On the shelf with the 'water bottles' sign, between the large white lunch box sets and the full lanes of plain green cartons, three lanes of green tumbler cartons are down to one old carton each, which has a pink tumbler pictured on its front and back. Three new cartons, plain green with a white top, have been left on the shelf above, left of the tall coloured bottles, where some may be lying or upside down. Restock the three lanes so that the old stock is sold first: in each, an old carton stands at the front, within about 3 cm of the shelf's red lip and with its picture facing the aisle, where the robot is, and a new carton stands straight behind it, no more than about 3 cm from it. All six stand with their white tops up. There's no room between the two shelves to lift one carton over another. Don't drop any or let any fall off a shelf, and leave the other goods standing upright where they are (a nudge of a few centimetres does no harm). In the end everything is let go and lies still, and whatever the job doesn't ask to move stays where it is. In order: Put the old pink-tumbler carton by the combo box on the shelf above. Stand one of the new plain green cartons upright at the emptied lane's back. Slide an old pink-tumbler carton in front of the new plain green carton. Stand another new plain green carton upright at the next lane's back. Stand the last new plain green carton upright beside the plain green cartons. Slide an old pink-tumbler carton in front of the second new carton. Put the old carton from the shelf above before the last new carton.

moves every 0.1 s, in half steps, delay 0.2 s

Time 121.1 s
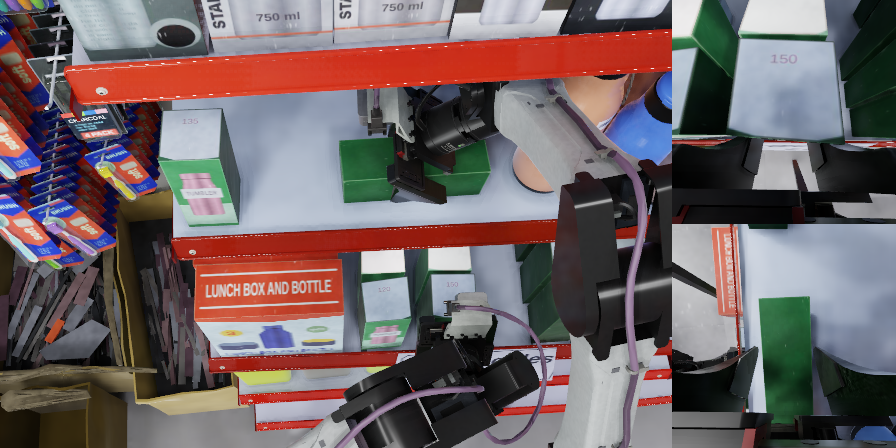C568 R514710361428570501498496600087 L540777327496544590600502503061

L510490502
L508492502
L508490502
L508492502
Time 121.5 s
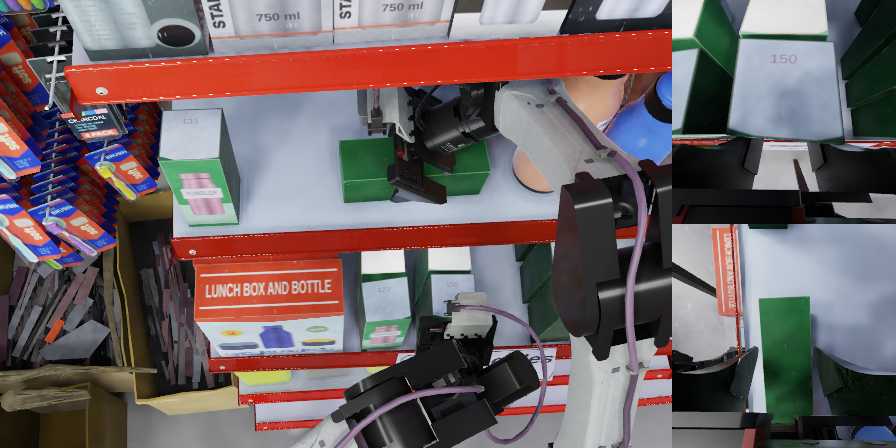C568 R514710361428570501498496600087 L540777327496544590600503503061

L508492502
L508492502
L508492502
L509492504
L507492504
L509492504
R500500500500500500460 L509494504501500496526
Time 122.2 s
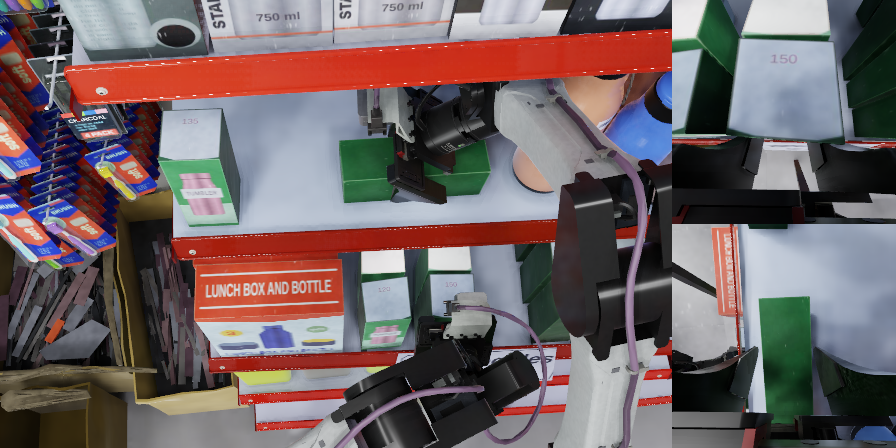C568 R514710361428570501498496600087 L540777327495544590600504504061

R500500500500500500460 L507494504501500496526
R500500500500500500460 L507494504501500496523
R500498500500500500464 L508502500
R500498500500500500465 L503512495
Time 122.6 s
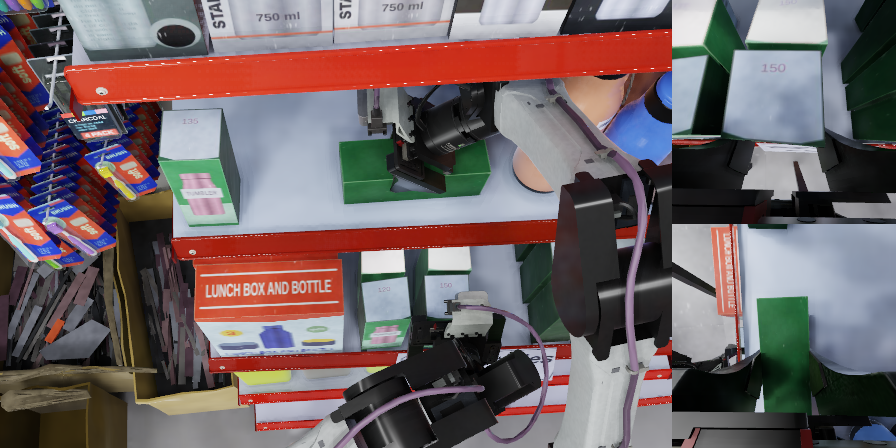C568 R514710361428570501498496600058 L541774328495541591600502505086

R500500500500500500465 L499516494
L499516494
L496516489
L493514484
L491514476
L491514465
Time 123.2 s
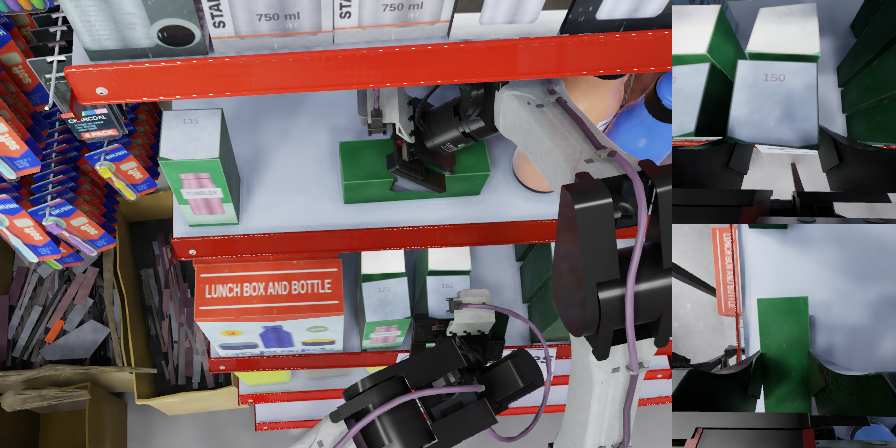C568 R514710361428570501498496600058 L541774328495541591600501505086

L493512457495504503500
L495506456493504503500
R500486500 L495500456491502504500
R500474498 L493494457491500504500
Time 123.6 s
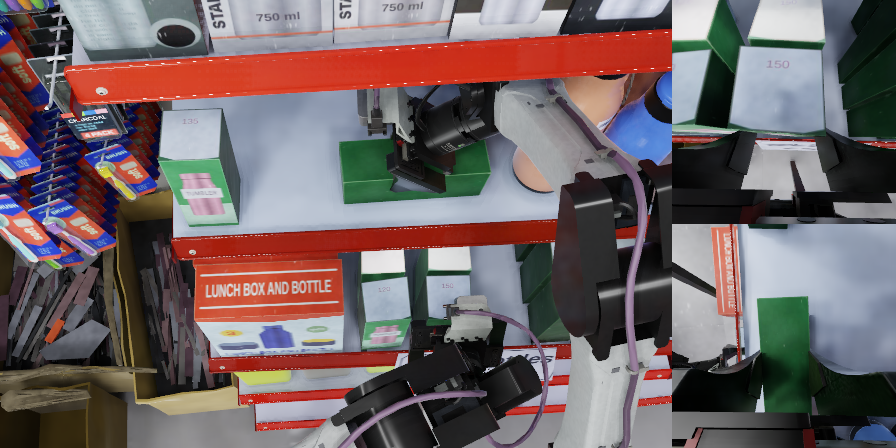C568 R514710361428570501498496600058 L541775324496542591600500504086

R500462502510500502490 L491486457485500505500
R498450508520500502490 L488484454478502507500
R498434510534500503490 L485480458476502509500
R497416516551502503490 L484476460474502509500
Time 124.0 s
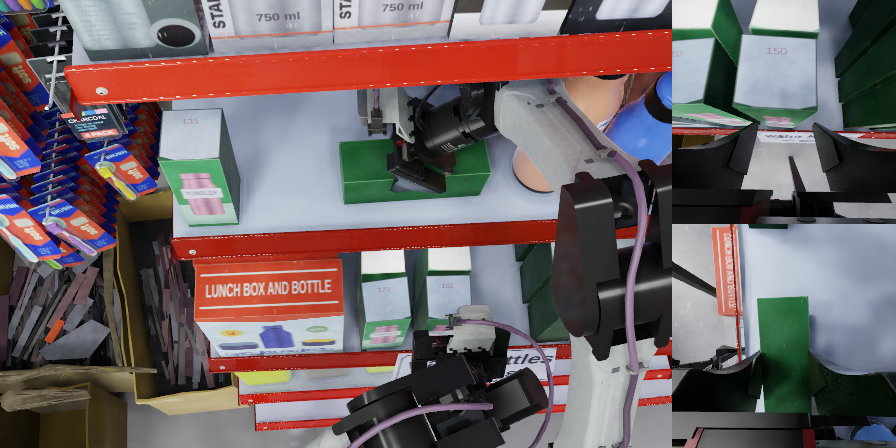C568 R514710360429570501498496600058 L541772320496546589600499505086

R492402525564500506490 L482466459476502509500
R486390534572500508490 L478458458475504511500
R489392524561506509490 L476448462477506511500
R495396511547514508490 L473440463477510511500
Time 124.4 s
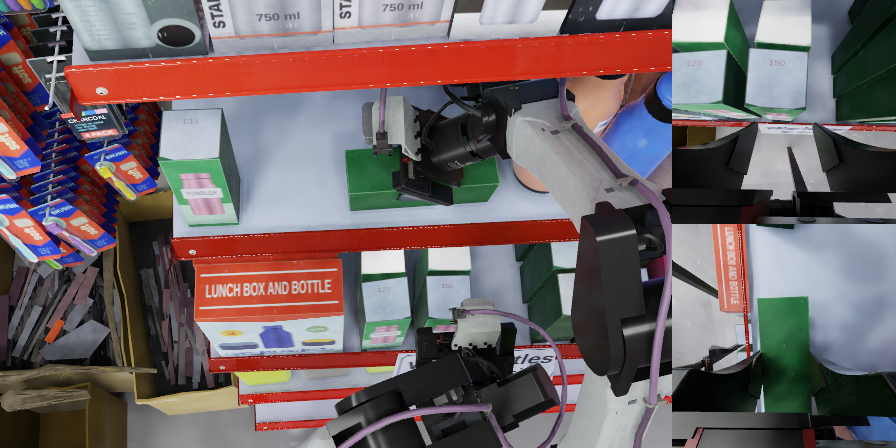C568 R516704356429570512498481598058 L542764318496553585600498506086

R503412495521524509490 L465438466480514514500
R508424483500532510490 L460438469484518515500
R507438477485534511490 L451440471490522518500
R509452469477536513490 L449442470493526521500
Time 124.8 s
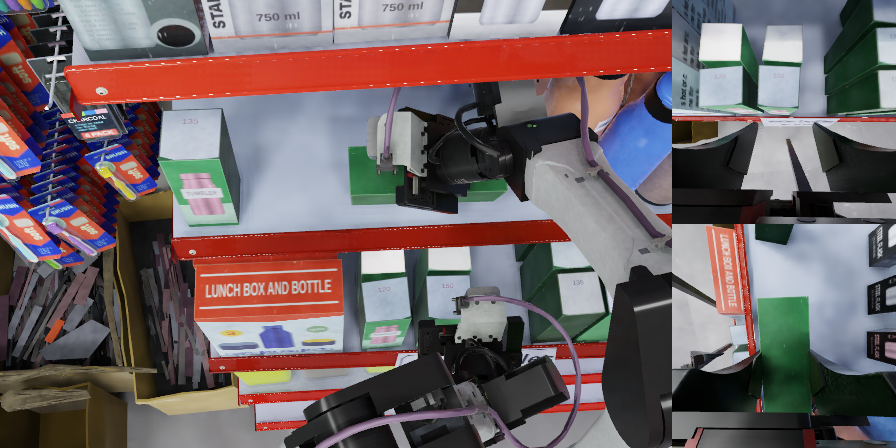C568 R517697352430567523506473596058 L541751315501557582600496502086

R510458465470536514490 L447442470499528522500
R511460461466538513490 L453438473504530519500
R508456463466538513490 L457436470509530516500
R510454463466538513490 L462434469511532515500
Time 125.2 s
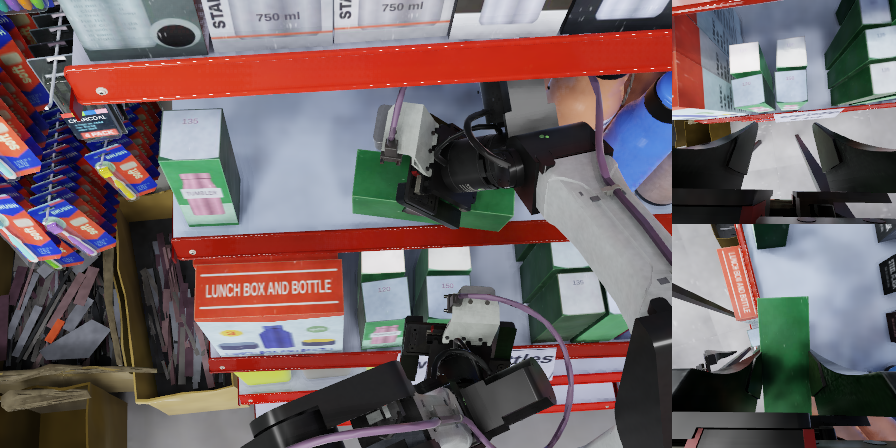C568 R518695346431569522522491597058 L533739311505558582600504492086

R510452463466536513490 L467434462515532516500
R512452466466536513490 L471434455518532518500
R511450468469536512490 L474436451522530519500
R508448471471536512490 L470436452528528521500
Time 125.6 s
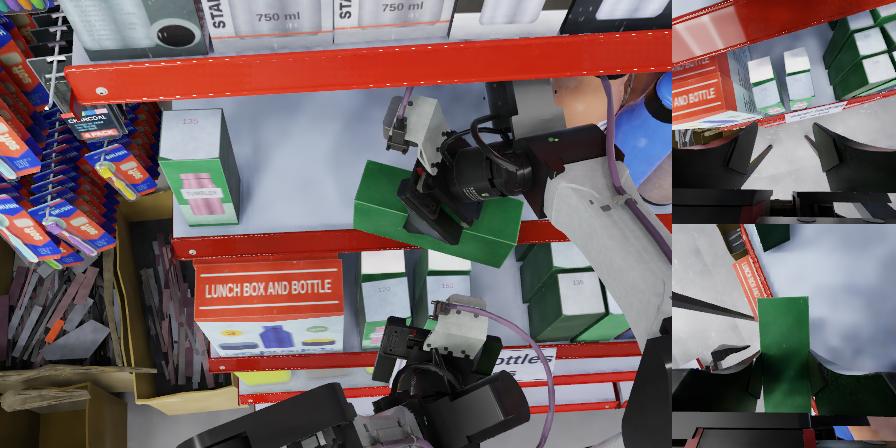C568 R520693339432571518537512592058 L527728306513553584597510478086

R506446475475534513490 L468436452530524521500
R505446477475534513490 L466434451532522521500
R503450476475534513490 L468432452532522521500
R502452474473534512490 L465434453534520522500
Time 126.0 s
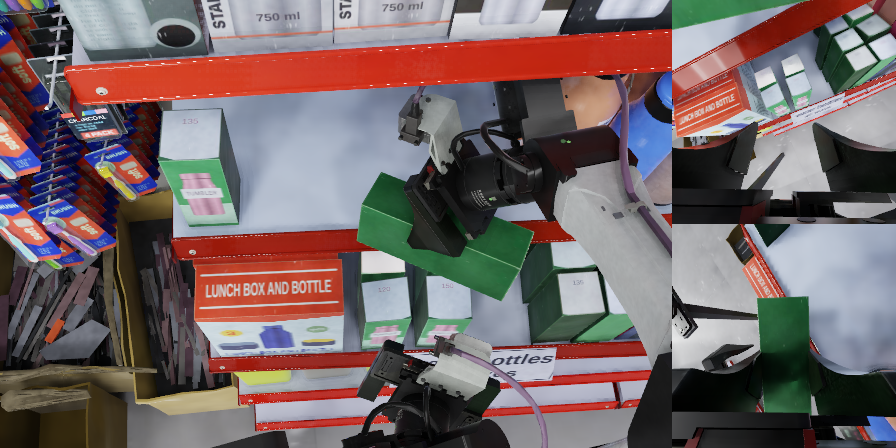C568 R522692333433573516550528582058 L523718298523543587592519466086

R502456474473534512490 L463436453534520524500
R502460472471536512490 L463436453536518524500
R502466472471538512490 L463436453536518524500
R503472470467538511490 L463434453536518524500
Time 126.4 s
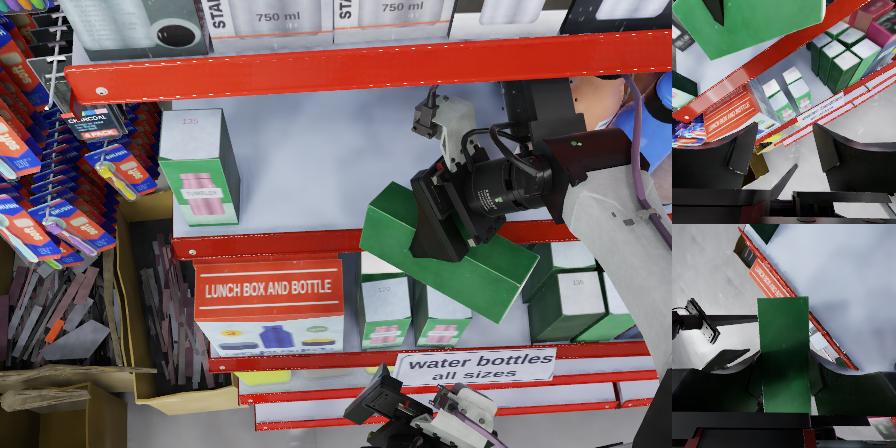C568 R522690329434574514560541568058 L520706289532531589586531458086

R503478468465540509490 L464434457538518525500
R503484470463540508490 L466432460539520527500
R503488470461542508490 L477438476535516526500
R504492474460544505490 L488444491532514523500
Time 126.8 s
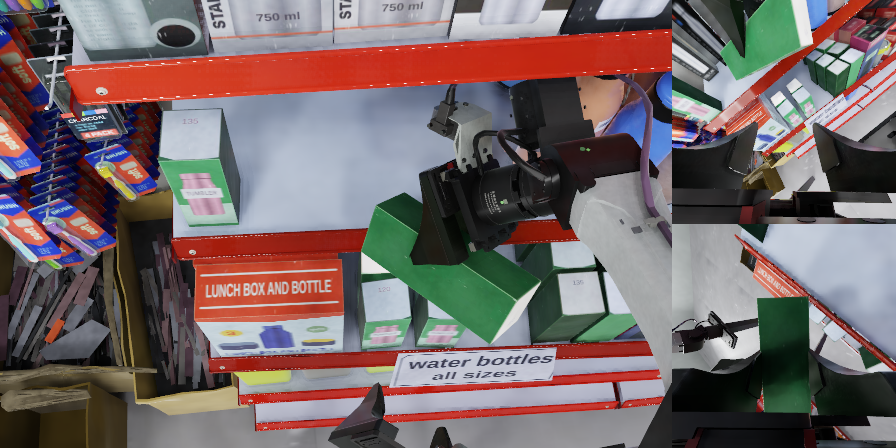C568 R523690325435575512569553549058 L517695281542518589578543454086

R505496477460544504490 L500464516523510517500
R505500479460544504490 L510484531517508516500
R505504479458544503490 L515498532510506512500
R503506478459544501490 L518510531506506511500
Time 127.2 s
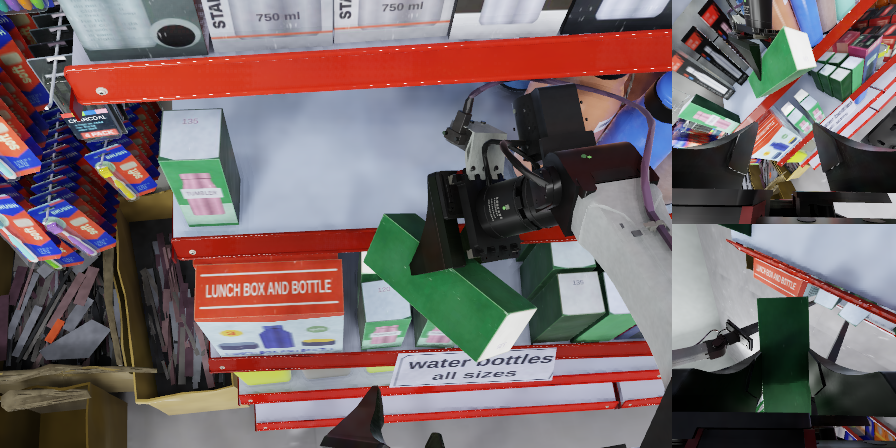C568 R524692321436577509576560525058 L516687281545510589573553457086

R502508480459542501490 L520516521504510511500
R502510480459542501490 L521516517502510509500
R501508484463538502490 L517514508500510508500
R501508484465536500490 L514514503500508508500
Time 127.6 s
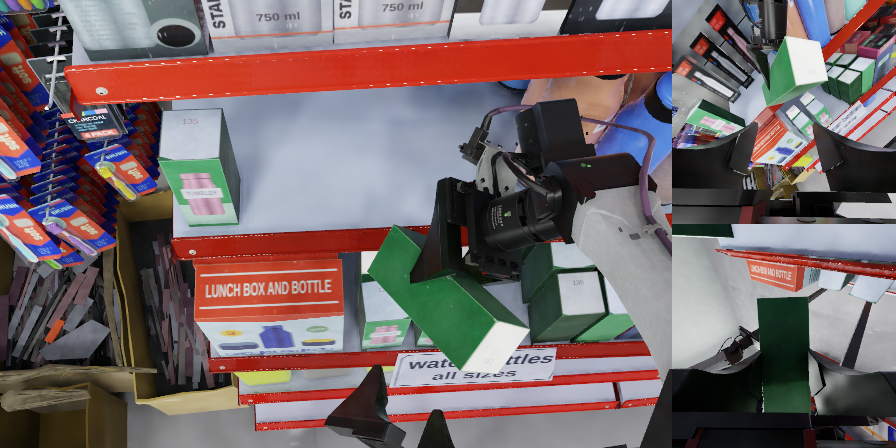C568 R525695318438578506578562500057 L517687286544509589573555459086

R499508487467532501490 L513512499500508508500
R499508487469530501490 L510512500500508508500
R498508489473526502490 L510512500500508508500
R498506489475524501490 L510512500500506508500
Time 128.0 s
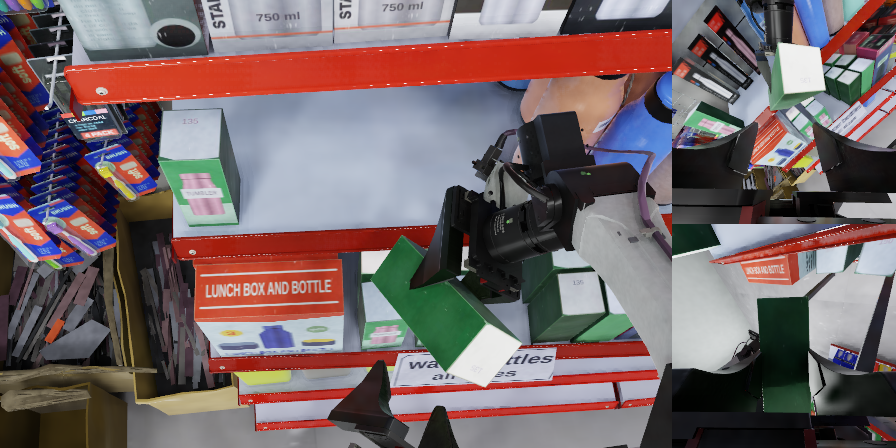C568 R525698315439579502578560481057 L517687286545509589572555458086

R498504491477522501490 L508512500501504506500
R497504493479522502490 L506508499
R497504493481520502490
R497504493483518502490
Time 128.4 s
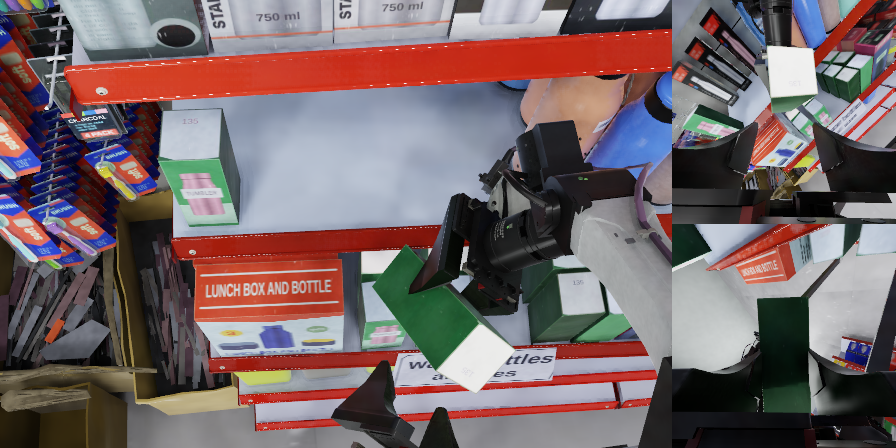C568 R525700313440580500576557469057 L518689286546511588569558456086

R498502498487516501490
R498500500487516501490
R497498503491514502490
R497496505493510503490
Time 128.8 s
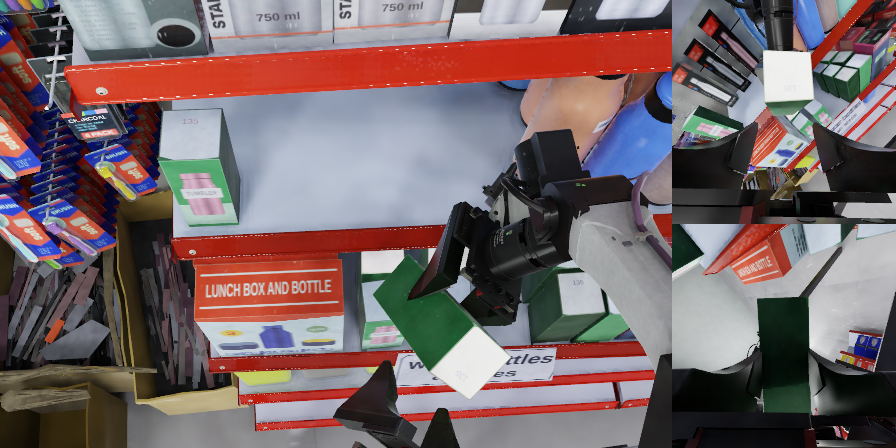C568 R525701311440580498575554462057 L519688286547511588569558456086

R499496506495508503490
R499494506497508503490
R499494506497508503490
R497494505497506503490
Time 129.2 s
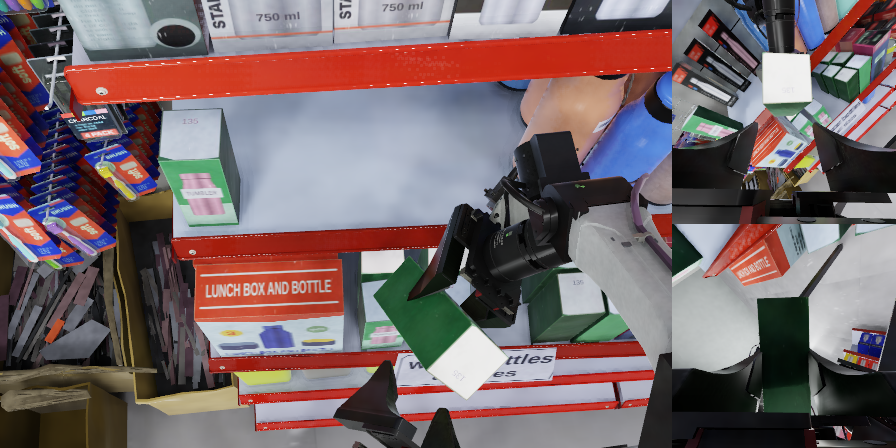C568 R525701311440580498574554459057 L519688286547511588569557456086

R497494503
R496496501
R496496501
R496496501
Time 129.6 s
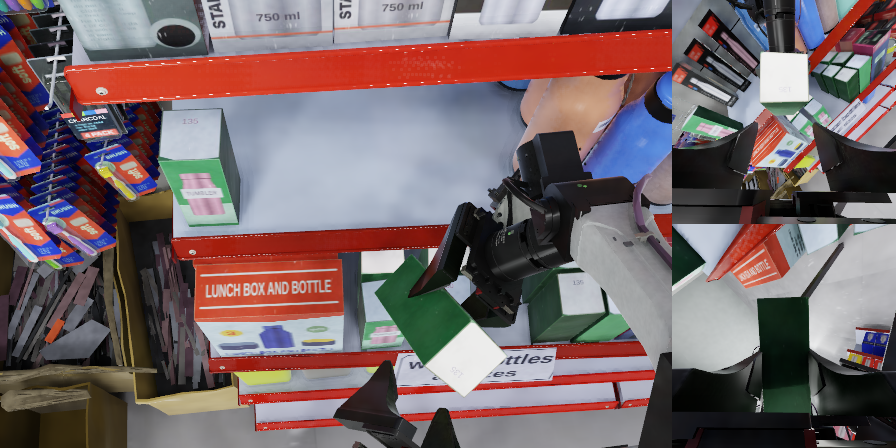C568 R525701312440580498573553457057 L519688286547511588569557456086

R496496499
R498496500
R498496500
hold
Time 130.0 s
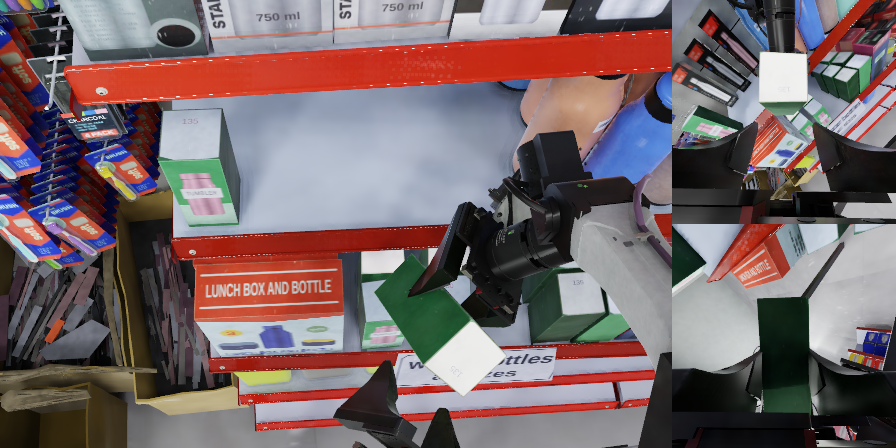C568 R525701312440580498572553456057 L519688286547511588569557456086

hold
hold
hold
L509496516501502494500
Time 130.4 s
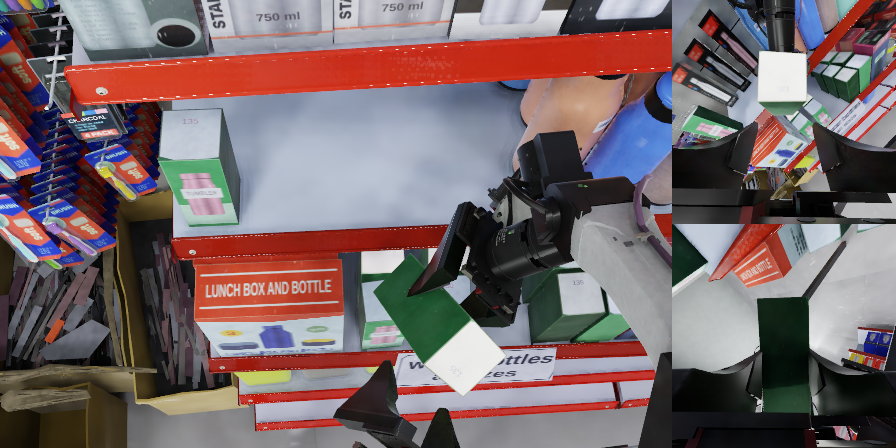C568 R524701312439579498572554456057 L519688286547511588569557456086

L519492533505504489500
L525496544504504491500
L528496539506508493500
L525492524504510493500
L527490518503510495500
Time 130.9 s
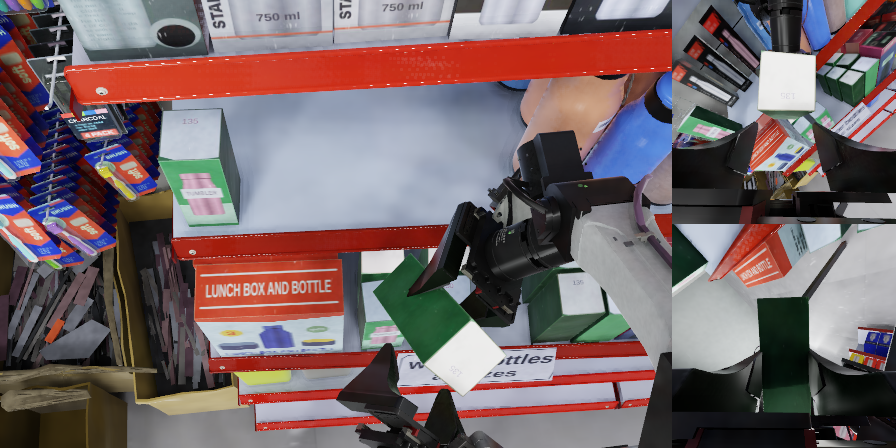C568 R524701312439579498572554456057 L520690293545509589571557458086

L525492518503508497500
L523496517
L516498512
L515496507500504500500
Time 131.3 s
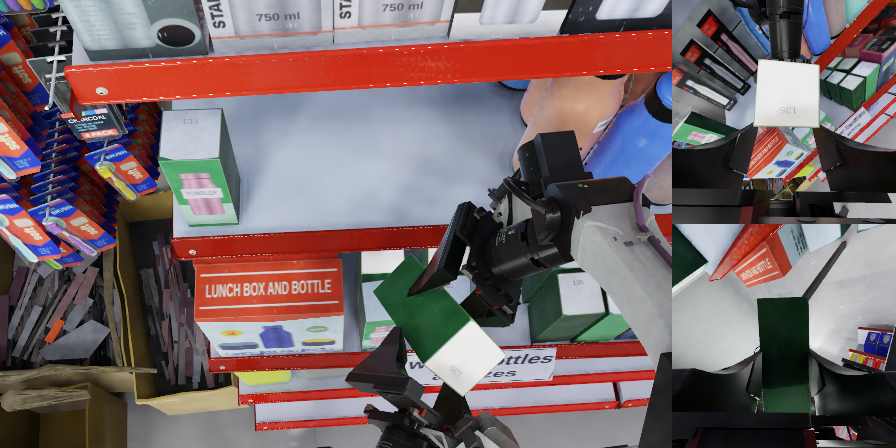C568 R524701312439579498572554456057 L522690297546508588571556458086

L514494509
L516498512
L510508510499502504500
L507514508499502506500
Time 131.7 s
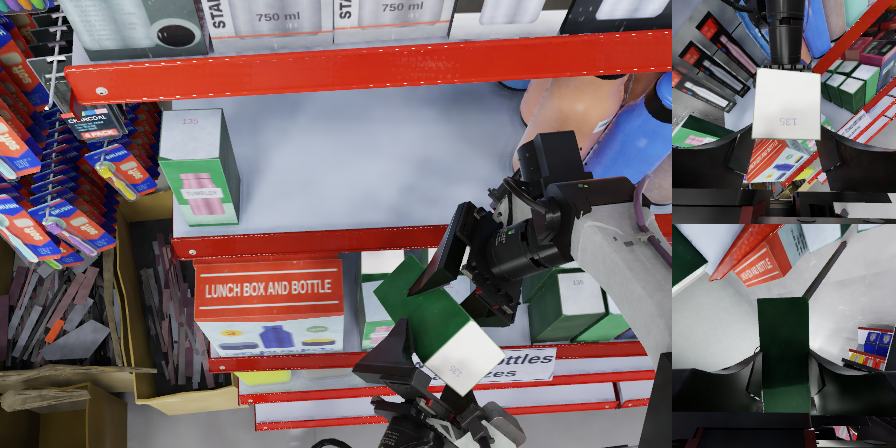C568 R524701312439579498572554456057 L524689299547507588572555458086

L505508505
L503504503
L504502499
L504502499
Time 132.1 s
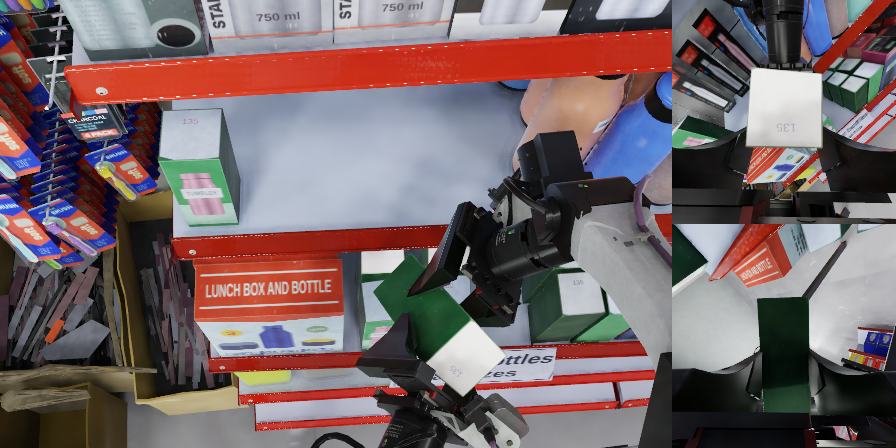C568 R524701312439579498572554456057 L524691300546508588571556458086

L504502499
L504502499
hold
hold
hold
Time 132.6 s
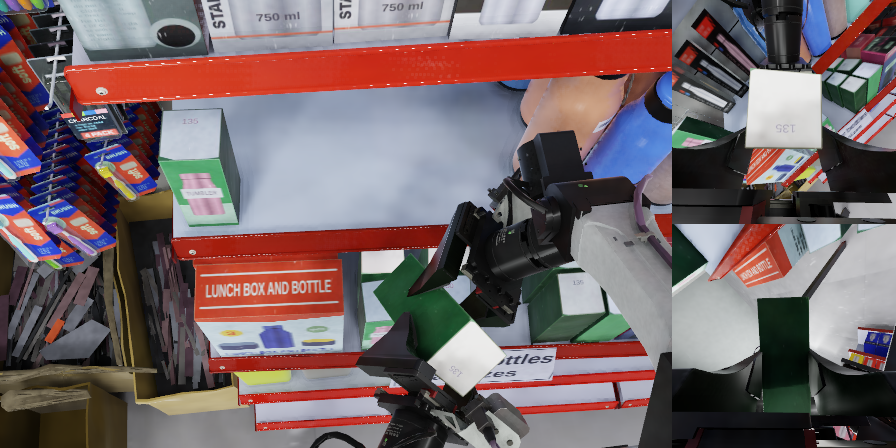C568 R524701312439579498572554456057 L525691300547508588571556457086

hold
hold
L500500500500500502460
L500500500500500502460
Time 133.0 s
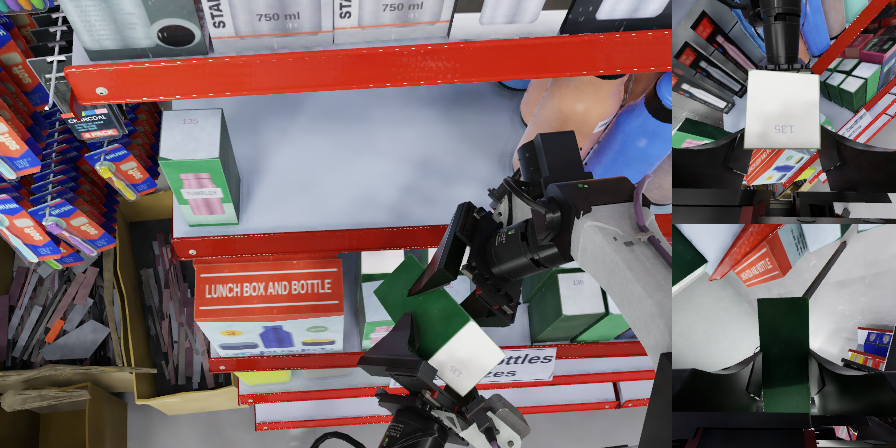C568 R524701312439579498572554456057 L525691300547509588570556457086

L498502500500500502460
L500502498500500500463
L500502498500500500464
L500502498500500500464
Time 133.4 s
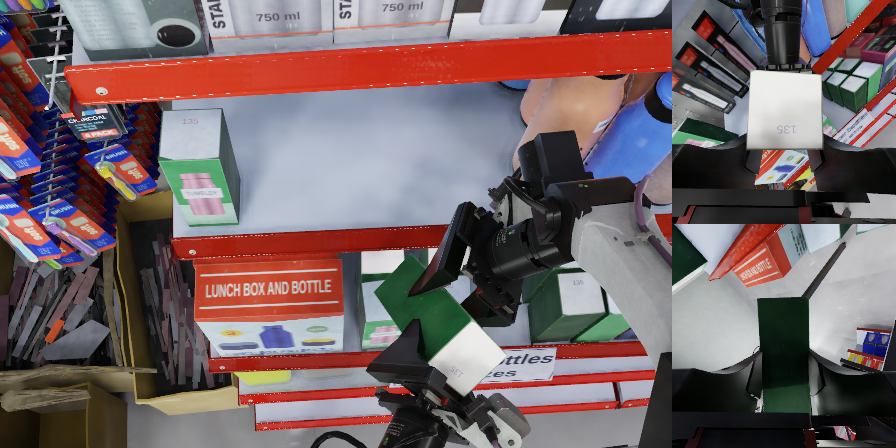C568 R525701312439580498572554457057 L525691300547509588570557457058

L500502498500500500465
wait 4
R498498502500500500531
R498500500500500500531
R498500500500500500526
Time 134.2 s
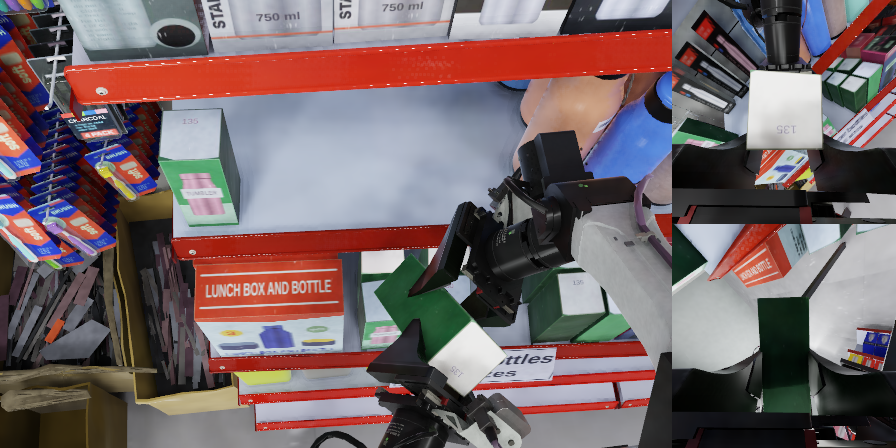C568 R525701312439580498572554457060 L525691300547509588570557457058

R502506498 L500488500
R504508499 L500482500502500492490
R506508499 L500482500502500492490
R506508499 L500482500502500492490
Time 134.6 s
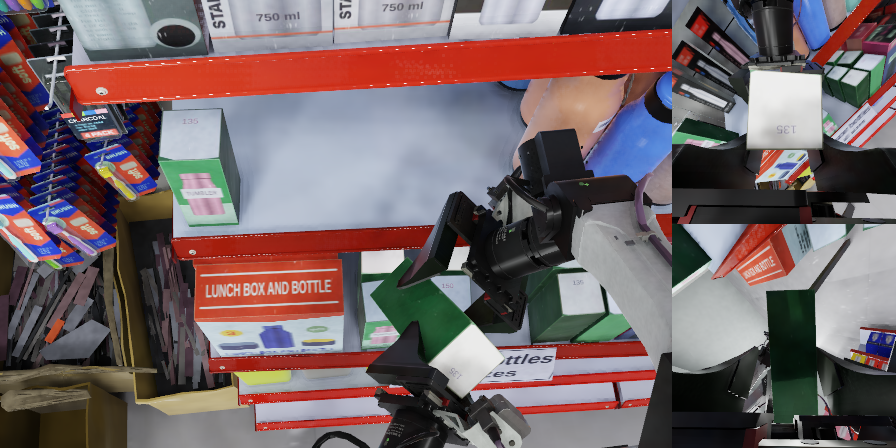C568 R524700312438578498571555456087 L525693300547511588568559456058

R516496500 L500482500502500492490
R527482498499500496500 L500482500502500492490
R538466496 L500484500502500492490
R544454497 L500488500501500494490
R544448493503496497500 L500494500
R546448488501494496500
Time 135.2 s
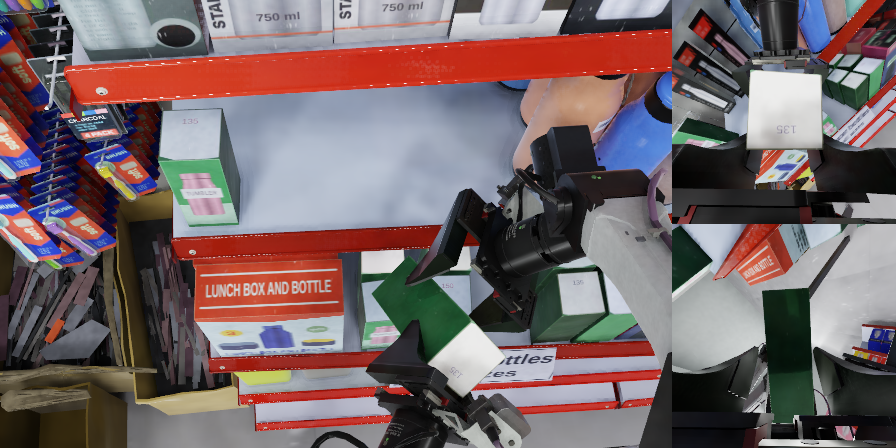C568 R528696312438578498570554453087 L525691300547510588569558457058

R548446486508492492500
R552446485513492487500
R555446483527492479500
R556446486539494474500
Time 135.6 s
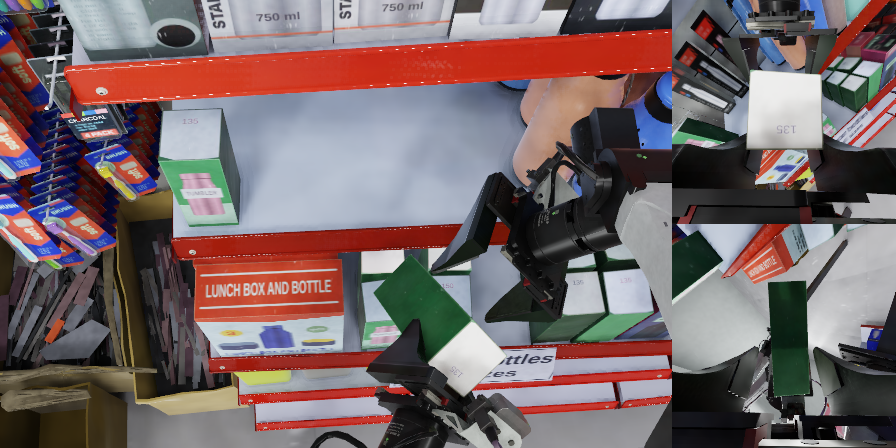C568 R534687313439579501571555455087 L525691300547509588570557457058

R554452487544494469500
R551456493547494465500
R547460502545496463500
R545464508545496463500
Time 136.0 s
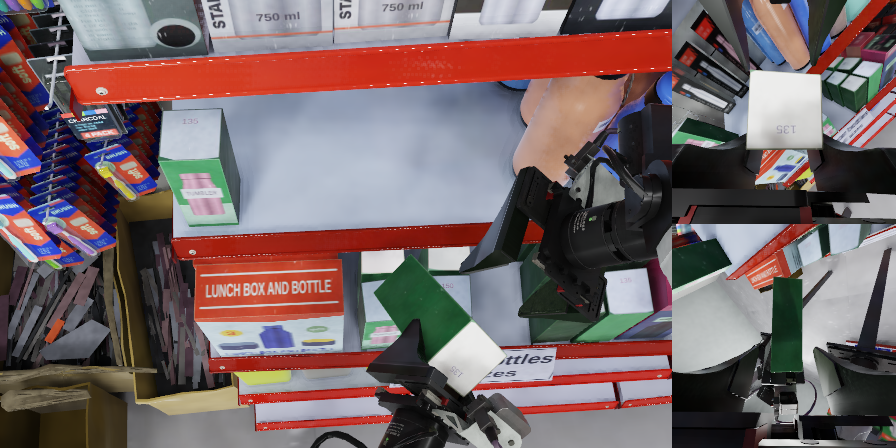C568 R540678311448583518577555468087 L525691300547509588570557457058

R546462514545496461500
R545458520548496459500
R543454526550496460500
R542450532552496458500
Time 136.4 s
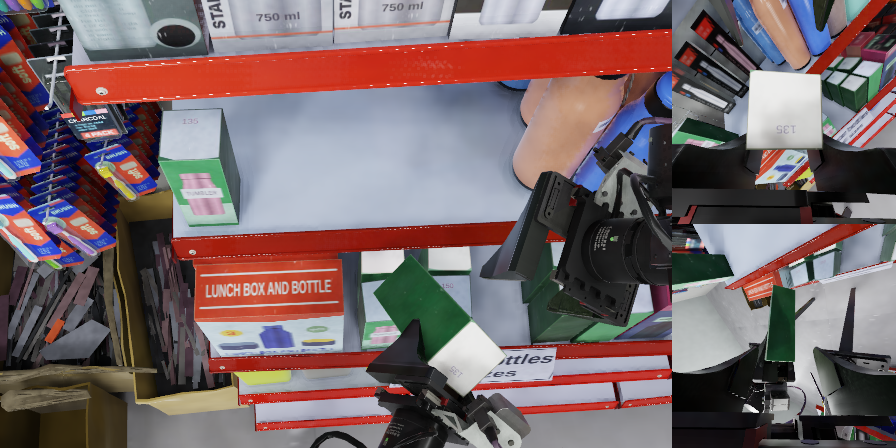C568 R545671309460585535585548479087 L525691300547509588570557457057

R542446540554496459500 L508510508491496496490
R545440547557496457500 L517520514483492494490
R544434553559496456500 L532534523472486490490
R545428555561496456500 L544544532462480487490
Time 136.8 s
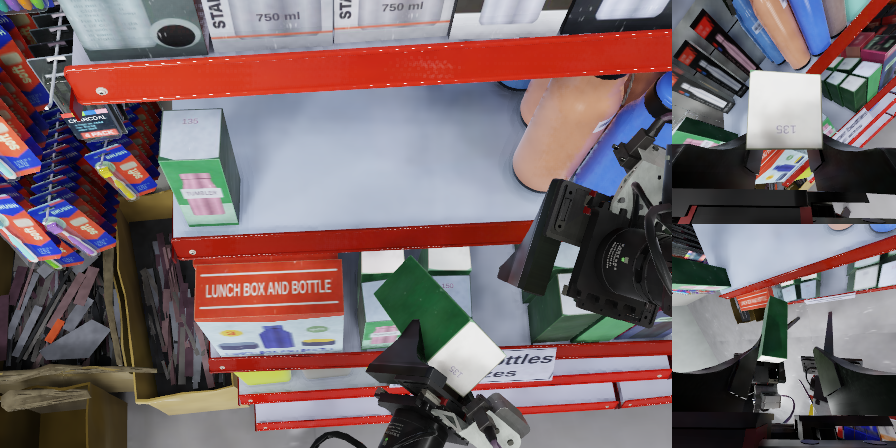C568 R549665310472582551592538490087 L525692300547510588571555456057

R543426557559498458500 L549558537456476488490
R543422557558500460500 L547576537451476491490
R537426553553500463500 L543582538448474493490
R536428551550502466500 L542582540448474493490
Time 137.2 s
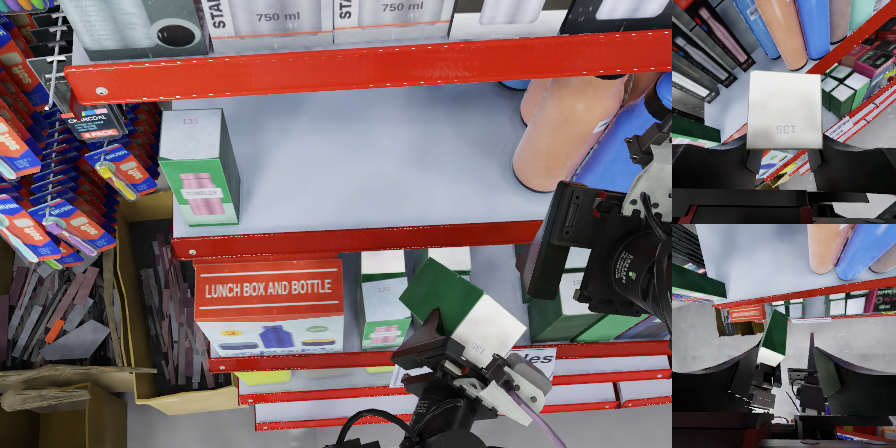C568 R552658312482573566597524500087 L534693305540520589581537455057

R532432548545502471500 L542580542450472493490
R529436545543502473500 L542578542453470492490
R525440542538502476500 L543580536454468494490
R522444538535502479500 L542580534456466494490
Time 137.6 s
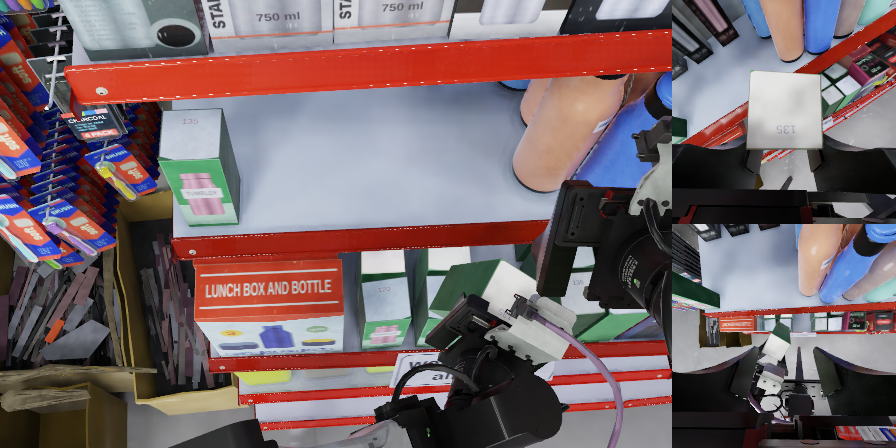C568 R555653315489564576599513504087 L543700313532536588589519459057

R521448535533504483500 L543580526462464496490
R519450535530504484500 L538582521464462498490
R517456533528504486500 L533586516469460501490
R515462532523504489500 L530590513473458502490
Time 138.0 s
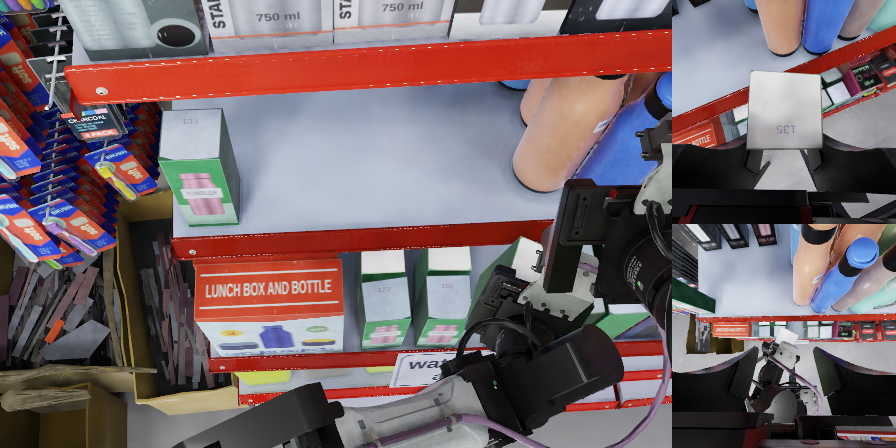C568 R556650316491559580600507506087 L555707318525548584595504470057

R514464530523504491500 L518596512480458506490
R512466527520504492500 L508600510488458508490
R512466527520504492500 L492604507497460514490
R512468527520504492500 L483604511505462515490
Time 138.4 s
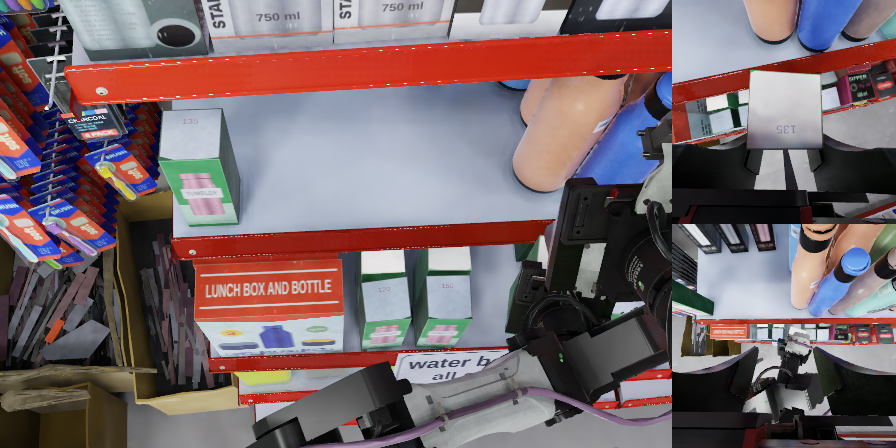C568 R557649316492558581600505506087 L566717320516557581599494485057

R511470525518504494500 L477598509508470518490
R506476520515502495500 L477584509510478519490
R503484515511502498500 L476562507511482517490
R500490508 L478550507511486517490
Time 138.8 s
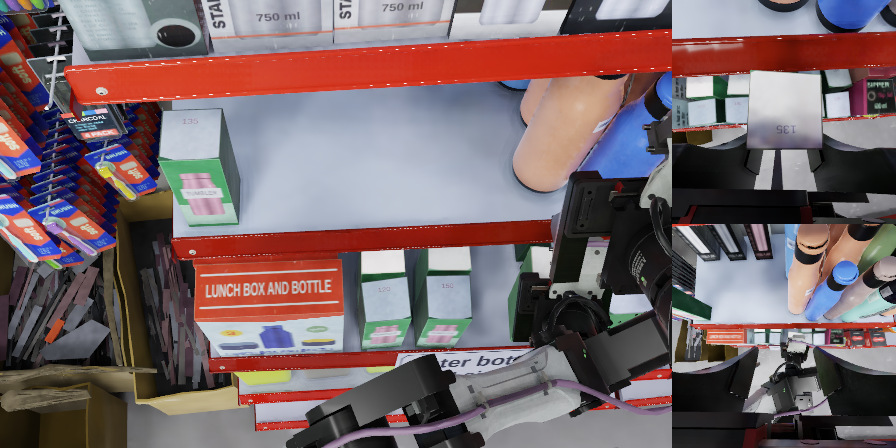C568 R558646319495553585600502505087 L567731322505558582600494498057

R499498504 L480544508511488515490
L480544506511490515490
R498506500 L479538504509492516490
R498506498 L481536504509492514490
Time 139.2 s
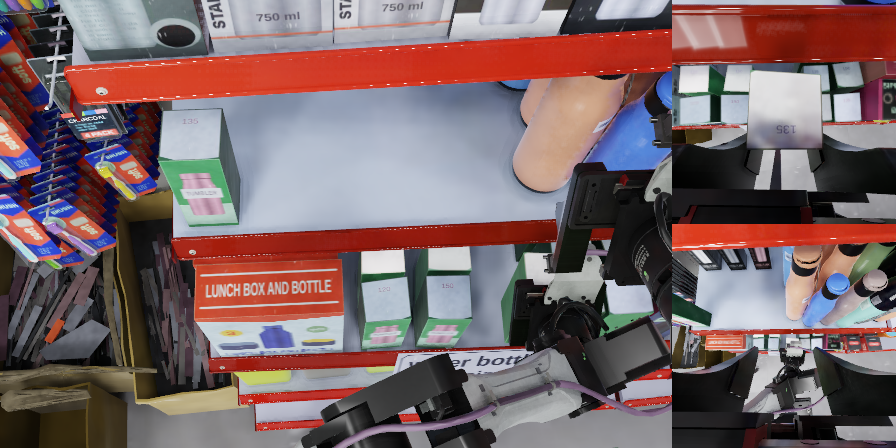C568 R559644320496550587600501504087 L567736323502557582600495501057

R498506498 L481534504509492514490
R498506498 L482534506509492514490
R498506498 L481534504507492514490
R498504498 L479534504507492514490
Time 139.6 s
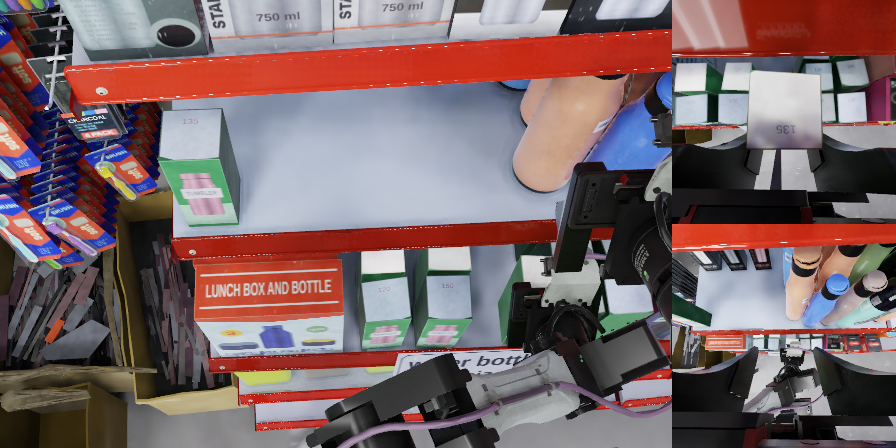C568 R559644320496550587600501504087 L567739323502556583600495501057

R498504498 L478536505507492514490
L478534505507494514490
L476532505507494516490
L477528503507494516490
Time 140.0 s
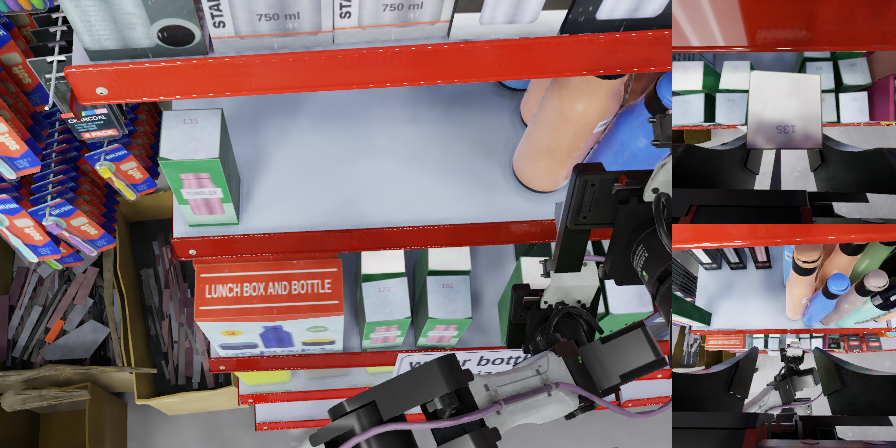C568 R558645320496550586600501504087 L567740323502556583600495501057

L475526503507492516490
L475528503506492518490
L475526503506494518490
L473524500504494517490
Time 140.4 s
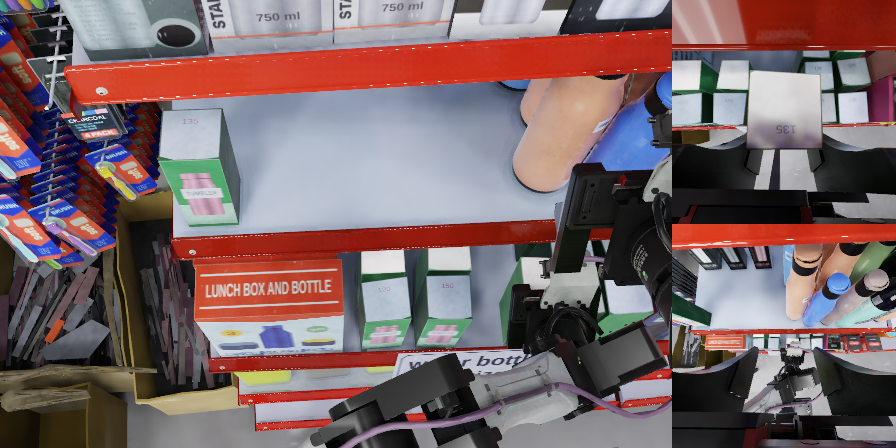C568 R558645320496550586600501504087 L568741324502555583600495501057

L474514496503496515490
L484502499502496509490
L494496499
L500496498
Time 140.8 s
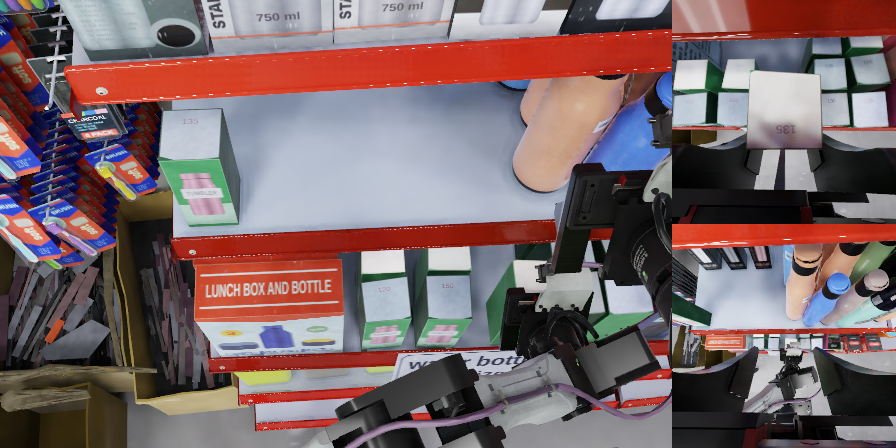C568 R558645320496550586600501504087 L564744324496554584600501503057

hold
hold
hold
hold
